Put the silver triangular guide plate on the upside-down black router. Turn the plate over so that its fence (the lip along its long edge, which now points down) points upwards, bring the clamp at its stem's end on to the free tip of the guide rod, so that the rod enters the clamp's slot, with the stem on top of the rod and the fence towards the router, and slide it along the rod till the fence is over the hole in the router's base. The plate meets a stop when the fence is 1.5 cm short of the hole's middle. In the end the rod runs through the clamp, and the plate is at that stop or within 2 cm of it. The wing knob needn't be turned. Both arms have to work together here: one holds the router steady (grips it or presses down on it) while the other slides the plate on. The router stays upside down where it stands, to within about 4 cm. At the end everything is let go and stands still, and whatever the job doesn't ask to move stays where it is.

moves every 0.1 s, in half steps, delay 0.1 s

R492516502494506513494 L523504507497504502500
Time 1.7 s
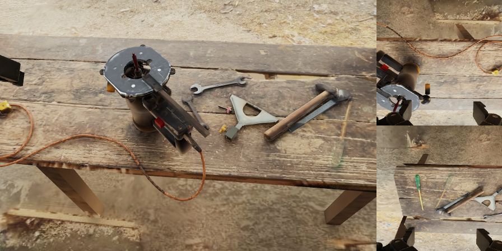C556 R598582313508586551401502511088 L417589335504588548401498511088

R487532505489512525494 L547508517490506503500
R473558509479524547482 L590516531482512506492
R464580514471534566482 L623522544476518510492
R454590513464542577483 L649526552472520512487
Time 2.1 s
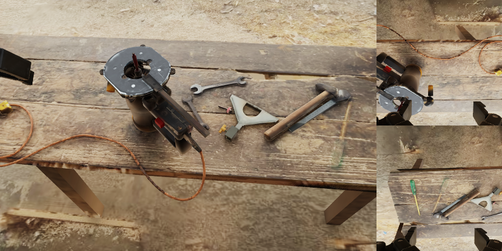C556 R597586313502588547402493516083 L422590337504589544401498513088

R447596512459546584484 L664528555468524512487
R441592509453550586494 L672530557466524513486
R437588507447552584500 L678530558466524513490
R433580504442552583500 L678532558466524513487
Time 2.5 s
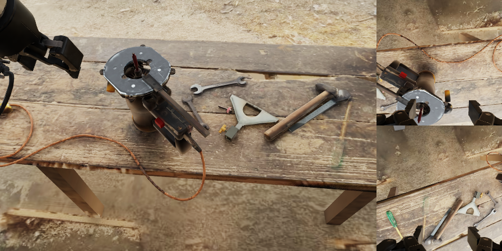C556 R591598315478591534414466537067 L441593343503595532403495523076

R432572503438552580500 L679532560466526513490
R433562500433552576500 L679532560466526513487
R433556500431552573500 L680532559466526513490
R434546499428550570500 L680532559466526513487
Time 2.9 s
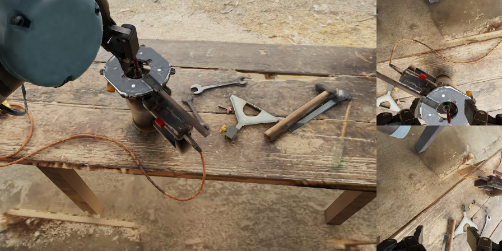C556 R583607315453586519439453564066 L462596351500598518406494534066

R434538499424550568500 L680532559464526514490
R437530500419548564500 L679536560464524514487
R437524500416546563500 L676540559466524513489
R441518502412542559500 L671554558468524512487
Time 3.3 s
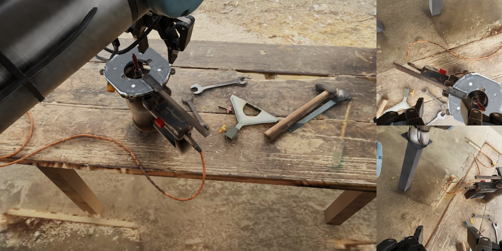C556 R575612315432574506468463587066 L484600358496600504410494544055

R444512503411540557500 L664570555469522511490
R447506505407538555500 L646594551474520511491
R451502508406536553500 L631614546477516509494
R456498512404534549500 L612634541481514507495
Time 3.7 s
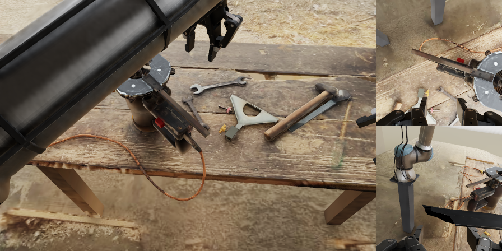C556 R568614315417555495490494599066 L503608365490599492415496553045

R460494514401530549500 L596646537485510506500
R463492517399528545500 L585656534489508504500
R465490520398524543500 L578660531490508503500
R471488526397520542500 L575664530490508503500
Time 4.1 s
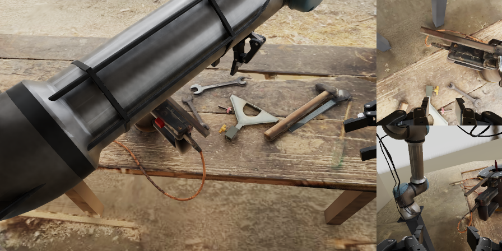C556 R563614316406533489500533594066 L515625370487598486418498557041

R475488529396518540500 L573666529490508503500
R480488533394514541500 L568668525490506503500
R483488535393512539500 L563670524492506502500
R489490541393508539500 L555666519492506502495
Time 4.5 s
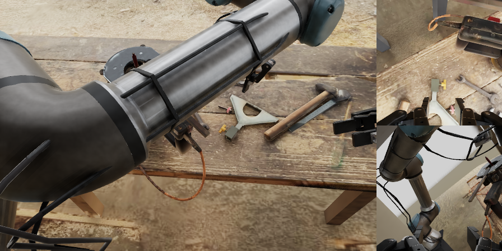C556 R560612319401510487498570571066 L524644373485597482420499559041

R491490544392506538500 L547664512494504501495
R494492545400502535500 L529650502495504503495
R497494543407500531500 L515636494
R498496536425500526500 L503610489
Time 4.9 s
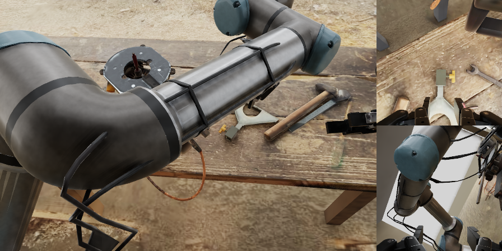C556 R559611324401489490487593535066 L530663375484597480421500561037

R499498531439500522500 L496588486
R499500522458500515500 L496560489
R499500514473500509500 L498538492
R501500509484500505500 L499522494
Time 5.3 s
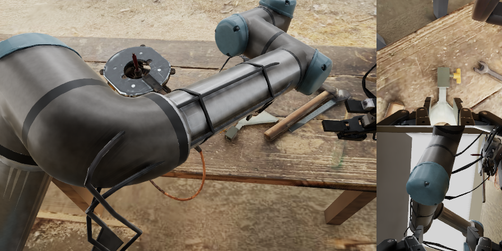C556 R558611328403478495477597509066 L529674374484596479421500561036

R500500504492500502500 L501514497
L501508497
L501506497
L501504497
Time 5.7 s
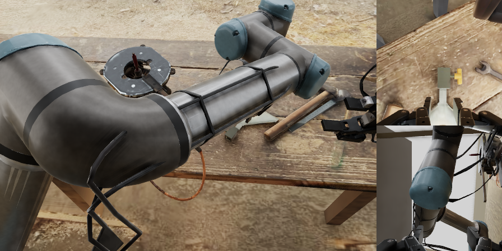C556 R558611328403476496476597504066 L529676374484596479421500561036

L501504497
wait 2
L500504500
L500506500
L499508498
L497508499
L497508499
L497508499
L497508499
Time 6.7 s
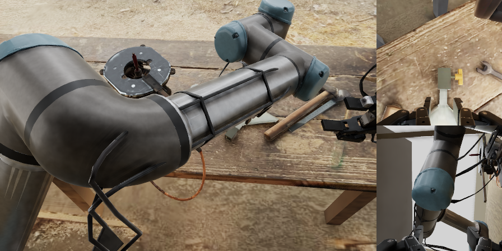C556 R558611328403476496476597504066 L529677373483596479421500561036

L497508499
L497508499
L496508500
L496508500
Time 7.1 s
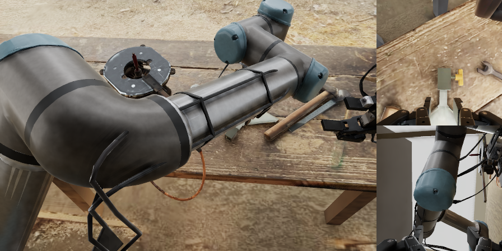C556 R558611328403476496476597504066 L529678373483596479421500561036

L496508500
L496508500
L496508500
L496508500
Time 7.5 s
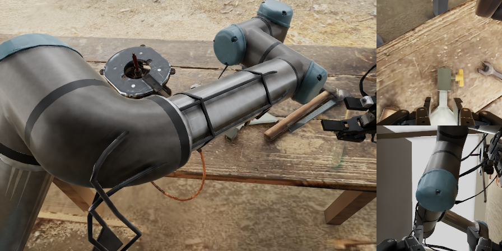C556 R558611328403476496476597504066 L529679373483596479421500562036

L496508500
L496508500
L496508500
L496508500
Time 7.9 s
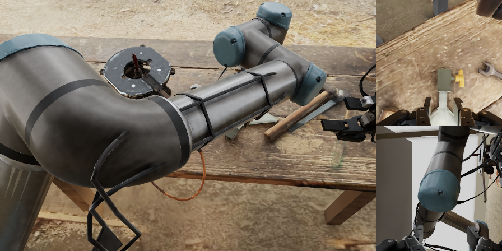C556 R558611328403476496476597504066 L528680373483596479421500562036

L496508500
L497508502
L497510502
L497510502
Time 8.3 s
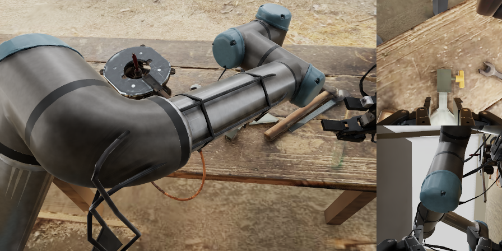C556 R558611328403476496476597504066 L528681373483596479421500562036

L496510500
L496508500
L496508500
L496508500
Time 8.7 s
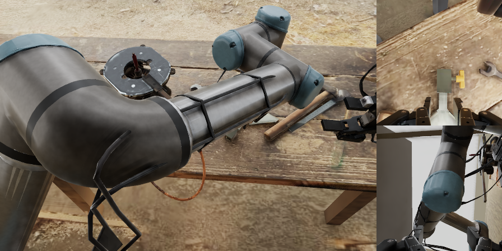C556 R558611328403476496476597504066 L528682373483596479421500562036

L497508499
L497508499
L497508499
L497508499
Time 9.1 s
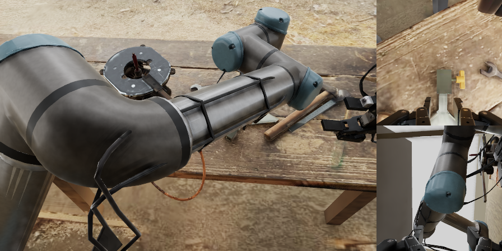C556 R558611328403476496476597504066 L528683372483596479421500562036

L497508499
L497508499
L497508499
L497508499
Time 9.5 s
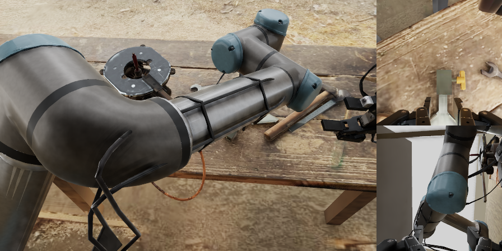C556 R558611328403476496476597504066 L528684372483596479421500562036

L497508499
L497508499
L497510499
L497510499
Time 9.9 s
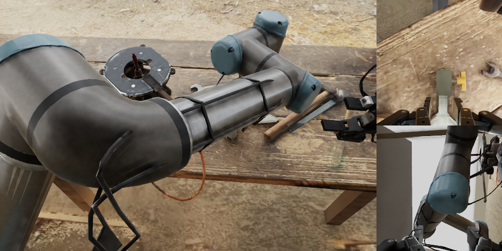C556 R558611328403476496476597504066 L527685372483596479421500562036

L497510499
L497508499
L498508501
L498506501
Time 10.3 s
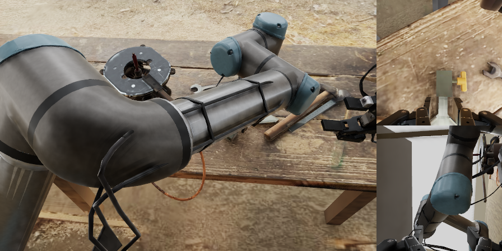C556 R558611328403476496476597504066 L527686372483596479421500562036

L498504501
hold
hold
hold
L498500501499500498465
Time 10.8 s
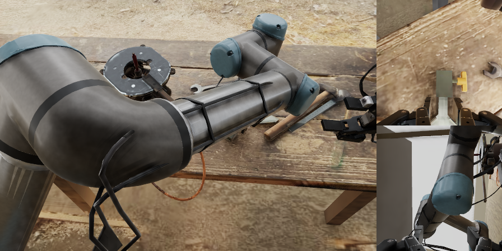C556 R558611328403476496476597504066 L527686372483596479421500562036

L500500500499500498465
L500500500499500498465
hold
L500500500500500500474
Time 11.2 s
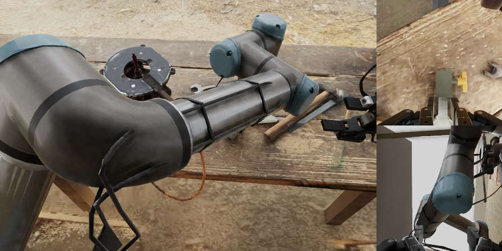C556 R558611328403476496476597504066 L527686372484596479421500562020

L500500500500500500487
L500500500500500500487
L500500500500500500487
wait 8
L500478500
L500456500
L505414497500496493490
L511372496501492486490
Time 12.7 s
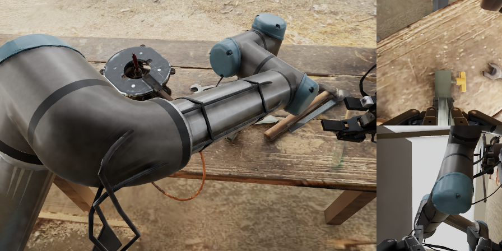C556 R558611328403476496476597504066 L527685371484596479421500562014

L519336489501484474490
L525310483503478466490
L531294477503472457490
L532286472504470451490
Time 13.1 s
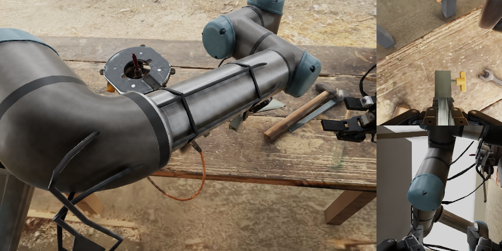C556 R558611328403476496476597504066 L529668370494597478418507557014

L534282466503466445490
L534280464502464441490
L531298450504458431490
L528318437503454422490
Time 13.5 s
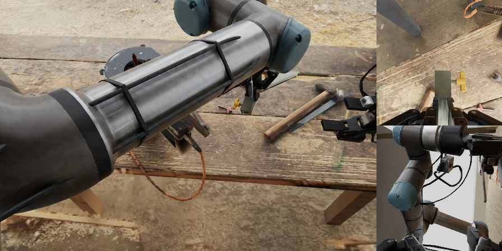C556 R558611328403476496476597504066 L533643367518596480415525545014

L523348424503448415490
L517372414502446408490
L512390405503444406490
L507400401504444403490
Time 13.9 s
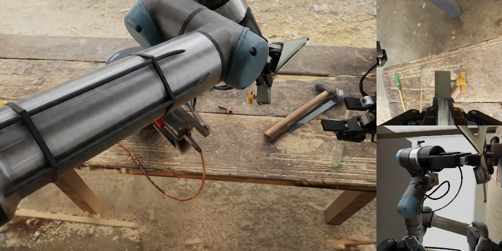C556 R558611328403476496476597504066 L537624359553584490420553528014

L503404399504444403490
L501406395502444401490
L501412400503446406490
L499414403503450410490
